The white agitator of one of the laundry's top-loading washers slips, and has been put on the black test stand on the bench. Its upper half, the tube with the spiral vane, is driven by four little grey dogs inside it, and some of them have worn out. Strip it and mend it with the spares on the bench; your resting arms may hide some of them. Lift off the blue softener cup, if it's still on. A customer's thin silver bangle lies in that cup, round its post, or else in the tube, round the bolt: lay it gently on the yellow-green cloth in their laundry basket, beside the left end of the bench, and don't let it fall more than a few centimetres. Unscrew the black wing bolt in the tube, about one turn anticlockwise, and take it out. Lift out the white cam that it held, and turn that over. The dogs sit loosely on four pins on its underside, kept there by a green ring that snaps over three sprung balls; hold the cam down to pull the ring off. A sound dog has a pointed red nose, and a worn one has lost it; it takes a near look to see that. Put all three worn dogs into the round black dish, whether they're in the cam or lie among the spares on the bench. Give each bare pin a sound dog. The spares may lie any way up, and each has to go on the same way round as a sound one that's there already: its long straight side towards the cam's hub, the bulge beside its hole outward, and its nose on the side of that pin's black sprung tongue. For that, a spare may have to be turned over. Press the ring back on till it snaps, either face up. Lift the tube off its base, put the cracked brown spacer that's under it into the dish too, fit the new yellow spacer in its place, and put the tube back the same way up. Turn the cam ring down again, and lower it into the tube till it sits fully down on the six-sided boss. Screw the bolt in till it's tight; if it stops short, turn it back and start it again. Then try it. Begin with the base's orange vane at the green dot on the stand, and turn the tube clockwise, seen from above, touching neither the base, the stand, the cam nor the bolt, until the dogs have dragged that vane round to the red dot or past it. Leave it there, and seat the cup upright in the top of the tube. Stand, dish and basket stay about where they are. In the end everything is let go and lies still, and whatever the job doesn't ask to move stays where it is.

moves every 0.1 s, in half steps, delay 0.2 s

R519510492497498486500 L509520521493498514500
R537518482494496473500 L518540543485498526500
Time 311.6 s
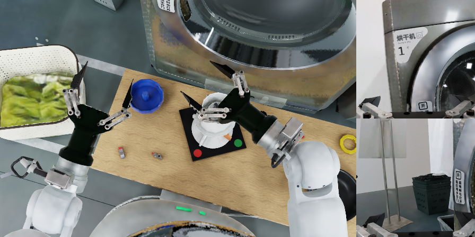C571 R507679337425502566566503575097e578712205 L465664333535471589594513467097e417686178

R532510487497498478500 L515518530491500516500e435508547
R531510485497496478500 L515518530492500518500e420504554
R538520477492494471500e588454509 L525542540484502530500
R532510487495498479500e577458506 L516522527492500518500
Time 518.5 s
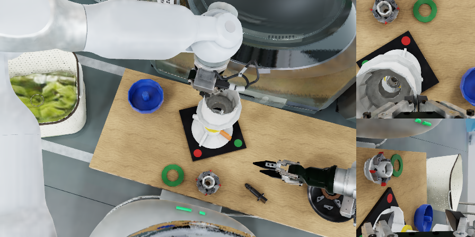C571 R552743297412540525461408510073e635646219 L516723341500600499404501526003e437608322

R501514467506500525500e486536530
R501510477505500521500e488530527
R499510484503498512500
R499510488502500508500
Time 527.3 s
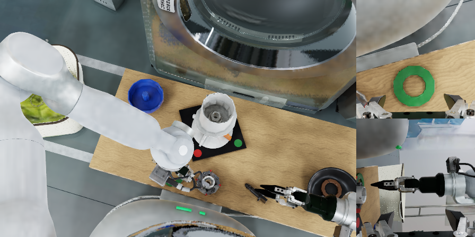C571 R552745285404500527500400500073e629663226 L495776301500600499414500550083e427644321

L502504498
hold
hold
L502514500
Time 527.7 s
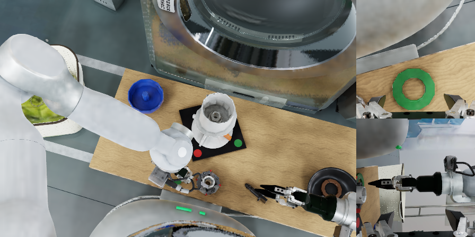C571 R552745285404500527500400500073e629663226 L494777300500600499414500550083e427645321

L502526498500496500500
L500528498
L500522498500496500500
L500512500
L500510500
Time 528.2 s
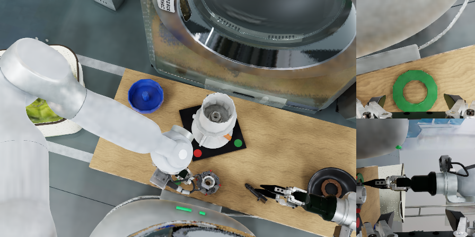C571 R552745285404500527500400500073e629663226 L495781300500600499413500548083e428648321

L500512502
L500516500
L500516500
L500514500
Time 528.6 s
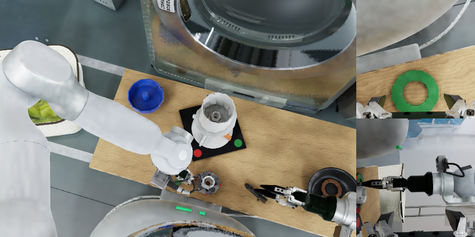C571 R552745285404500527500400500073e629663226 L495784300500600499412501548083e429650320

L500508500
hold
hold
hold
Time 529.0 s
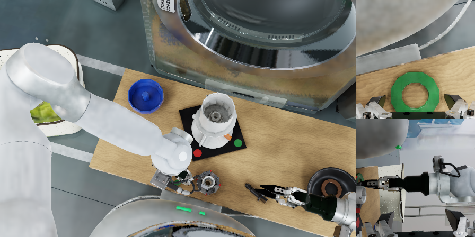C571 R552745285404500527500400500073e629663226 L494786300500600499412500548083e429651320

hold
L500500500500498500472
L500500500500498500472
L500500500500500500480
L500500500500500500486
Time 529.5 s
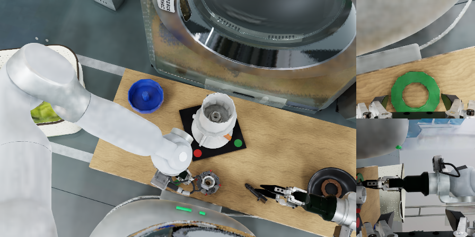C571 R552745285404500527500400500073e629663226 L495786300500600499412500548072e429651320

L500500500500498500486
L500500500500500500486
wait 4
L500470500
L500440500
L509442502
L512462497
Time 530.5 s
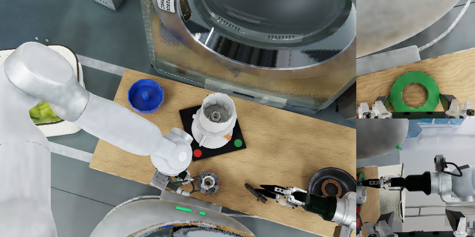C571 R552745285404500527500400500073e629663226 L494783300500600499412500547069e429650320

L529464492500504500490
L547454490500506500490
L569468487500510498490
L571488487500510500490e552520503
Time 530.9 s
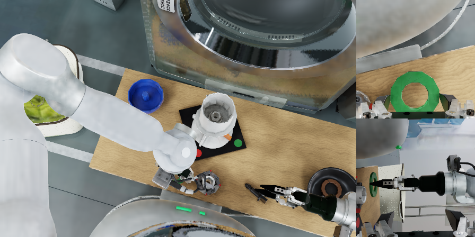C571 R552745285404500527500400500073e629663226 L498774299499600499412500548069e429645321

L565498488500508500490e549528499
L537500492
L530500496500504500490
L529502494500506500490
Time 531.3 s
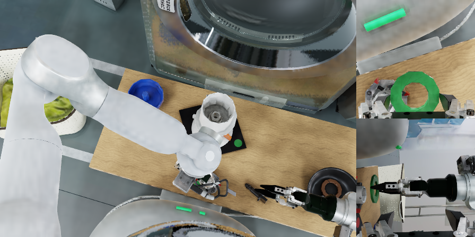C571 R552745285404500527500400500073e629663226 L510771296500600499416501554069e439648322

L535500492
L526502496500502500490
L521500495e511522495
L518500496500502500490e505524495
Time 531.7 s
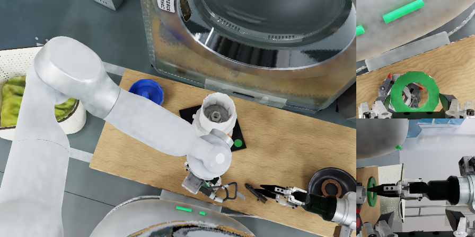C571 R552745285404500527500400500073e629663226 L516772295500600499418501557069e444649322

L518500496
L516500500502502500490
L516500497
L514500497500502500490
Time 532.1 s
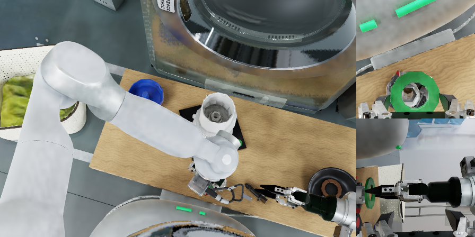C571 R552745285404500527500400500073e629663226 L520772294500600499418501558069e446652321

L508500500e499516494
L504500501e493514495
hold
hold
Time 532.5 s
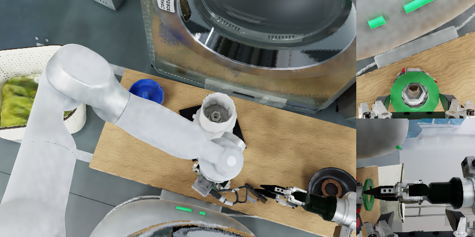C571 R552745285404500527500400500073e629663226 L522772294500600499419500559069e447654321

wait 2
L500504500
L502510500
L502514498
L502514498
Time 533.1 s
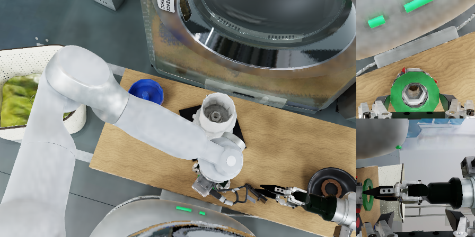C571 R552745285404500527500400500073e629663226 L522772294500600499419500559069e447655321

L500514498e492524492
L500512498e490526490
L500514498
L500512500
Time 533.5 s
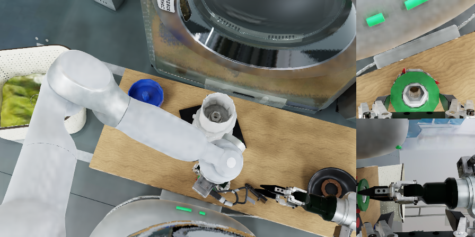C571 R552745285404500527500400500073e629663226 L522775294500600499419500559069e447657320

L500508500
hold
hold
hold
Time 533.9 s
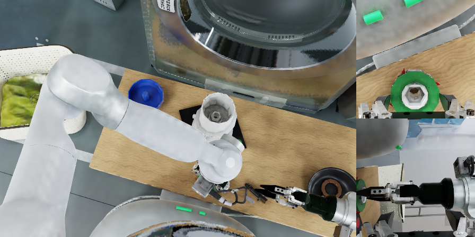C571 R552745285404500527500400500073e629663226 L522776294500600499419500558069e446659319

R471500508 L500476498499498496490
R444500516 L500452498499498494490
R432494517 L502442500498498492490
R428492518 L504456499497498484490e447488499
R426494518 L500468500493496479490e427496494
R428494516e489522505 L495476497492494481490
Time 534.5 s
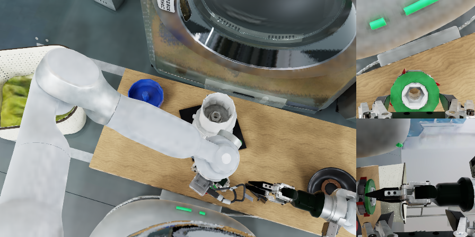C571 R543746288404502527499400500073e628664227 L522769294505600498418505557069e440656320

R457494507e491518498 L499476494491494475490
R484492503 L501478496488494466490
R497496503 L493480497486492464490
L493480495486492464490
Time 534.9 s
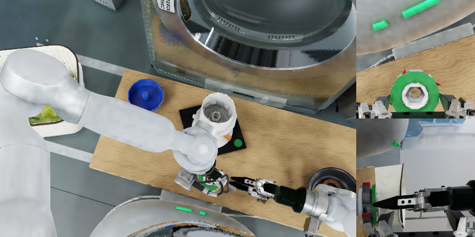C571 R533745291404501527499400500073e627667228 L522764294522597493418523553069e425655318

L495478497486492464490
L493480497486492464490
L496480499484492465490
L494480501484492467490
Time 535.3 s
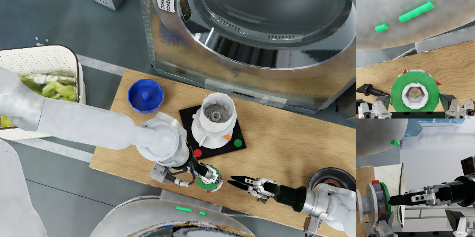C571 R533745291404500527499400500073e627667228 L521760294548587486425549545069e405654310

L495480507484492467490e445510453
L493482506484494465490e453514455
L491484506484492465490
L492484508483492467490
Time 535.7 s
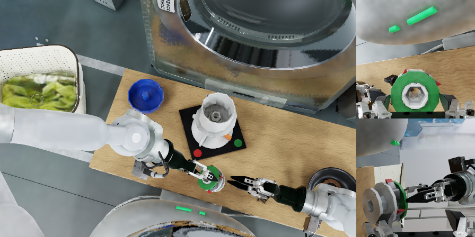C571 R533745291404500527500400500073e627667228 L521756293569569479439571535069e392655301

L492484508483494467490
L492484510484494467490
L490488510483494469490
L492488510483496467490
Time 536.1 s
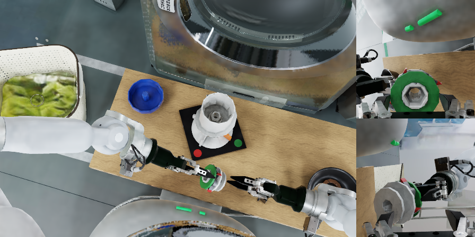C571 R533745291404500527500400500073e627667228 L520751293585545474460589523069e388658296

L495494507490498482490
L493498508491498486490e506524490
L497484505489498476490
L497492505489498478490
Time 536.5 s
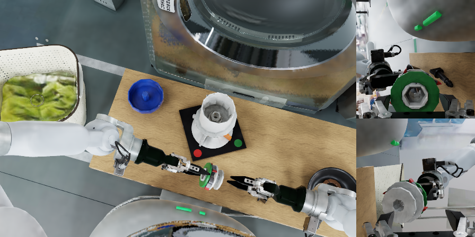C571 R533745291404500527500400500073e627667228 L518749294593526472477596512069e389663294

L497492507489498480490
L497486507486498474490
Re500506490 L497490505489500478490
Re500506490 L497500505496500491490
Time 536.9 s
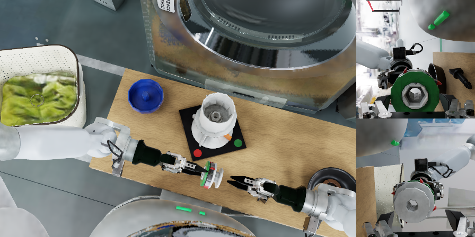C571 R533745291404500527500400500073e626667228 L518745294596507472494600503069e392668293

R503498503 L499500506
R504500501 L500496502
L502494502
L502496502
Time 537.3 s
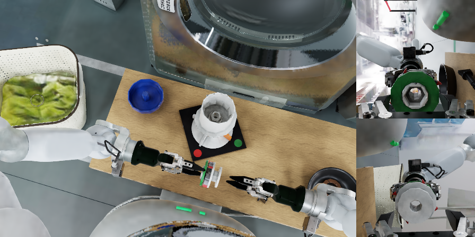C571 R533745291404500527500400500073e626668227 L517745295596500472500600500069e395672293

L502496502
L502496502
hold
hold
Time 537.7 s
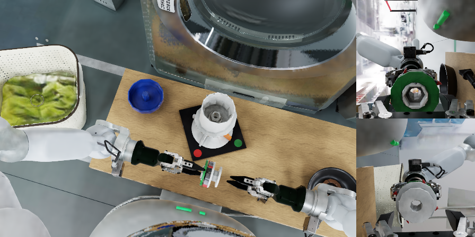C571 R533745291404500527500400500073e626668227 L517745295596500472500600500069e395672293

R486502503502500500500
R475502508504500499500
R469500507506500501500
R471498506
R482500504
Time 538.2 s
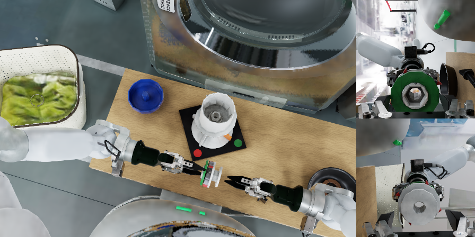C571 R531746291404501527499400498073e626668227 L517745295596500472500600500069e395672293

R485498505
R485498505
R480498504
R481498506
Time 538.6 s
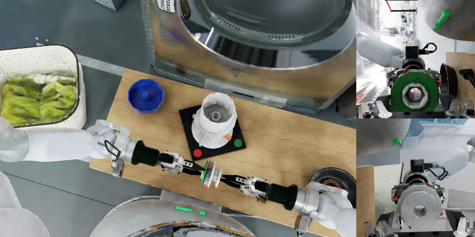C571 R528746292404500527499400497073e625670228 L517745295596500472500600500069e395672293

R481496506
R487496505
R492496502
R496498501
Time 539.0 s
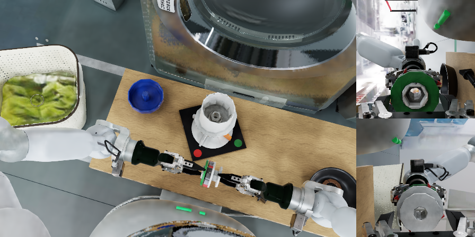C571 R525746293404500527499400497073e625670229 L517745295596500472500600500069e395672293

hold
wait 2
R498500500502500500469
R498500500502500500469
R498500500500500500478
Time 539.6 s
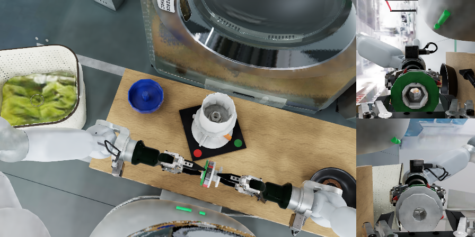C571 R524746293404500527499400497069e624671229 L517745295596500472500600500069e395672293

R498500500500500500487
R500500500500500500487
R500500500500500500487
hold
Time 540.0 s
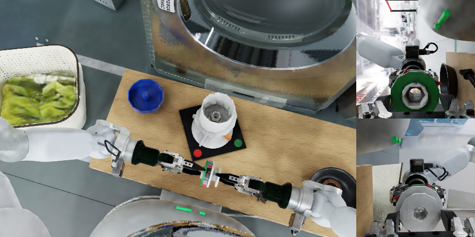C571 R524746293404500527499400496056e624671229 L517745295596500472501600500069e395672293

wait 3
L500500500500500500514
L500500500500500500514
L500500500500500500511
hold
hold
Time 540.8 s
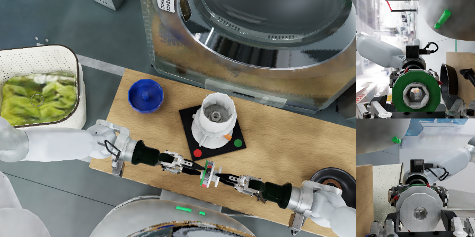C571 R524746293404500527499400496056e624671229 L517745295596499472501600500080e395672293

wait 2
R510498498 L469500507
R519498494 L440500515
R527500492 L423508523
R527496500499500494490 L427508522
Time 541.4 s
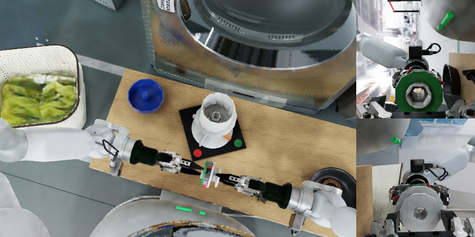C571 R524745293404500527499400496056e625670229 L514744296596498471502600500082e394671293

R524490505498500490490 L429506522
R520482508498500490490 L427506524
R515474513495500485490 L427508524501498504500
R511466524493502477490 L427508524e478488484
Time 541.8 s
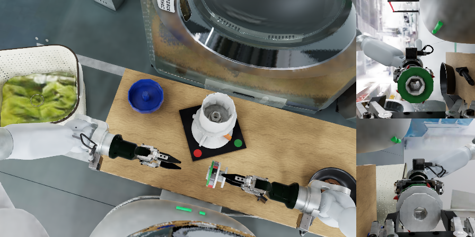C571 R529744293404504527495400497056e627666227 L500744300596498472502600500082e390668291

R509458525495502479490 L433506523501500506500
R502448528494500475490 L444510533501500514500
R498442537491500467490 L447512538502500520500
R495428544493500467490 L463516547504498528500
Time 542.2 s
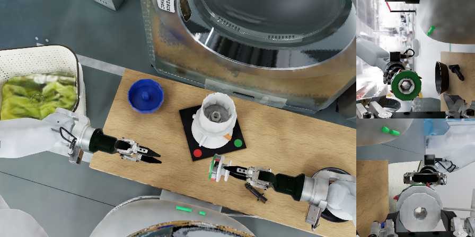C571 R530740297406521526479402503056e632656223 L487745304596501472498600500082e386665289

R494428540493500467490 L478522548505498534500
R494434540490500465490 L492514549505498534500
R493436541490498465490 L496512548506498536500
R491448541492498465490 L494510548506498536500
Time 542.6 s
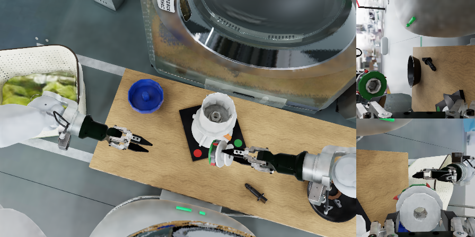C571 R530729305415547524454412511056e635646221 L480749314594523473477597502082e382657289

R487460542492498465490 L496510548505500534500
R487478542492498465490 L496512548505498534500e504462520
R487488544492498465490 L495512550506498536500e507460523
R489494543492498465490 L491516543504498538500
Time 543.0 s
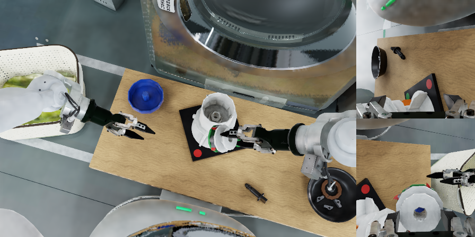C571 R530721313431570519433428518056e634639230 L479753324585548476452588504082e380650290

R490496547492498465490 L495516544506498536500
R491498545490500463490 L495514544505498534500
R491500545490500463490 L494514546506496536500
R490500547490498463490 L492516547508496537500
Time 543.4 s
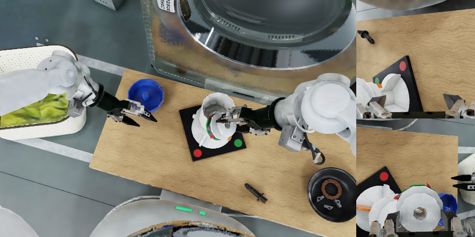C571 R529720322452586513417450523056e628634248 L477757334569569480430571506082e382644295

R492500547490500463490 L496516546508498535500
R490498549492500463490 L496516546508496535500e545474545
R492500549492500463490 L492518549508496535500e552472548
R491510545493500467490 L486518548508496537500
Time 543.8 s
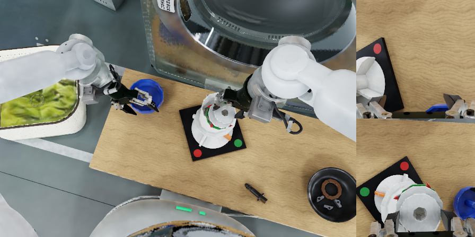C571 R528720330476597506407476526056e614628269 L475760344549586486414550506082e388641302

R493518543491500469490 L487518552508494537500
R497512525494502481490e437470540 L490514547507494533500
R499502513501500494490e470466515 L491512541508496527500
R508500507 L489512533507496523500
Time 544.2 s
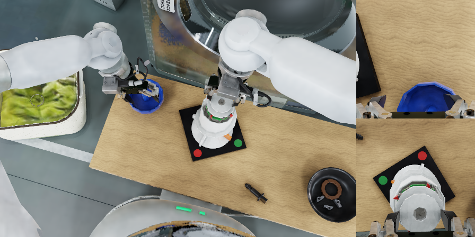C571 R527722337498600499404498526056e598623283 L474764353526596492404526504082e399637311

R506502501 L492508520503498514500
L496504517502498510500
R503498503e494478501 L490506521503496512500e530488514
Re492476502 L494506520505498511500e532488515
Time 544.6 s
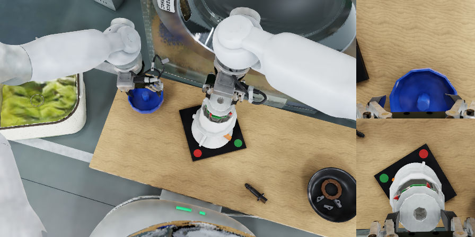C571 R527722338500600500404500526056e595619284 L473765359513599495401513503082e408637315

R504500501 L490504519505500511500
L489506517503498512500
L494506518503496512500
L495504515504498509500
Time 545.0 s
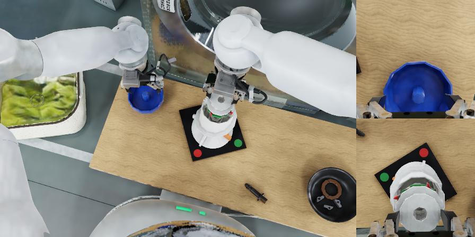C571 R527722338500600500404500526056e594617284 L472766362506600498400506503082e413636318

Re492484502 L492504508
Re494486501 L492504502
L492502502
L494502501
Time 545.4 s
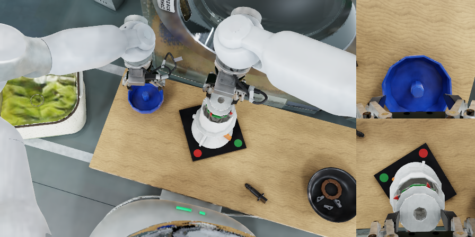C571 R527722338500600500404500527056e594616284 L472767364501600499400501502082e416636319

L494502501
L494502501
L496502501
hold
hold
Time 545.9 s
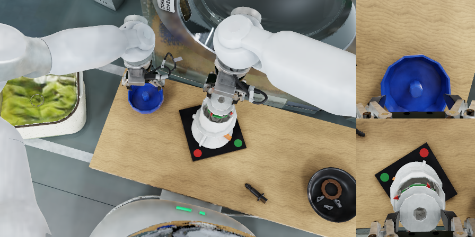C571 R528722338500600500404500527056e593616284 L472767364501600500400501501082e416636319

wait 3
R500512500
R500524500
R500536498
R502540500
R502544500
